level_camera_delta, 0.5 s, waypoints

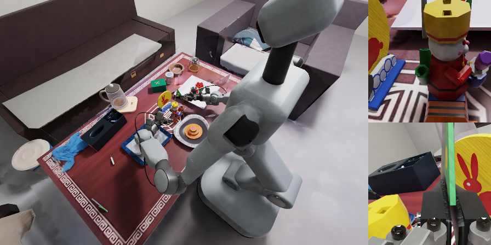R -55 879 824, -100 0 -3, -2 40 91, 7. L -114 900 695, 40 34 85, 90 0 -43, 96. Camera 1035, 0 83 56, 100 0 0

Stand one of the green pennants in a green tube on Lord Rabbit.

R497505497499500500493 L500499501500501501501
